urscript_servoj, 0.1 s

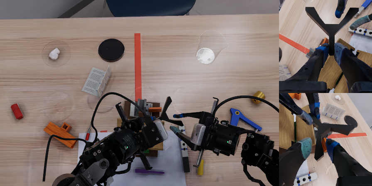R joints 25 48 -66 68 7 18 37, 291 -88 127, 42 85 -33, 89 -30 35, 22. L joints -12 -22 50 91 1 -13 24, 293 -39 126, 55 -61 -57, -84 -41 -36, 8. Camera 125 2 814, 33 -1 -94, -3 -100 0
servoj([0.4418, 0.8335, -1.1542, 1.1804, 0.1197, 0.3110, 0.6534]) # right
rq_move(197) # right
servoj([-0.2087, -0.3891, 0.8674, 1.5801, 0.0204, -0.2205, 0.4191]) # left
rq_move(234) # left

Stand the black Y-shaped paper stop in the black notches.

servoj([0.4360, 0.8746, -1.1492, 1.2222, 0.1326, 0.3164, 0.6520]) # right
rq_move(194) # right
rq_move(255) # left
